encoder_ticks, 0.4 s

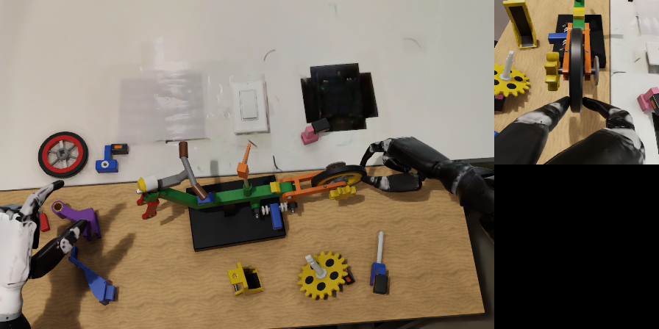R joints -41 -56 39 9 18 2 24, 471 -219 131, -6 82 -57, 100 7 -1, 12, tips 15 92 167, 13 123 187, 6 91 124, -8 97 116, -31 110 118. L joints -13 39 5 -32 19 9 -4, 413 230 302, 60 -76 -24, 58 21 78, 60, tips -13 85 165, -13 161 170, -3 110 116, 11 112 111, 35 114 109. Camera 139 15 1118, 35 -4 -94, -12 -99 0
1583,1416,2492,2145,2250,2070,2318,12,15,92,167,13,123,187,6,91,124,-8,97,116,-31,110,118,1904,2488,2106,1678,2264,2156,2000,60,-13,85,165,-13,161,170,-3,110,116,11,112,111,35,114,109

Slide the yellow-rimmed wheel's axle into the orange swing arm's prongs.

1584,1428,2497,2119,2240,2098,2299,0,15,92,167,13,123,187,6,91,124,-8,97,116,-31,110,118,1904,2488,2106,1678,2264,2156,2000,66,-13,85,165,-13,161,170,-3,110,116,11,112,111,35,114,109
